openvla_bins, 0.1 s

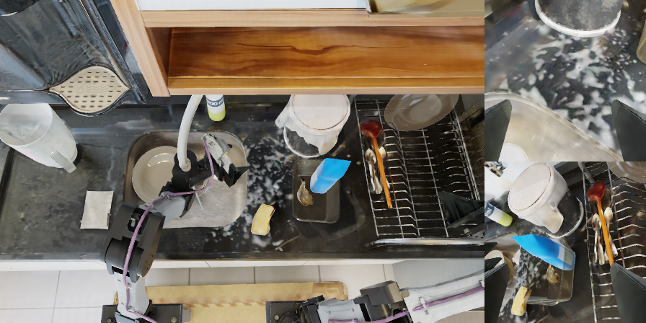R 458 78 773, -16 -80 58, 85 18 49, 87. L -15 -14 1100, 82 -45 35, 57 73 -38, 86. Camera 1291, 0 -36 -93

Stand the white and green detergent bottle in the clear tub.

128 128 128 128 128 128 254 120 122 131 127 124 125 255
